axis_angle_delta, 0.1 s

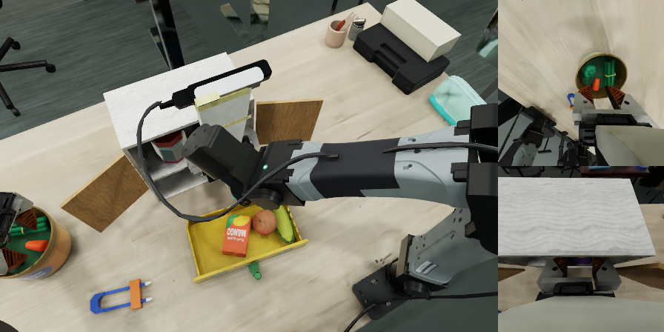R 397 -36 120, 80 -3 -60, -3 -100 0, 61. L 371 350 105, 0 0 -100, 87 -49 0, 43. Camera 66 58 659, 41 -21 -89, -46 -89 0

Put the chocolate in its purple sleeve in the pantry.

right position: -0.1 -0.1 0.0; rotation: -0.67 0.74 -0.01 0.5; gripper: 7.5
left position: 0.0 0.0 0.0
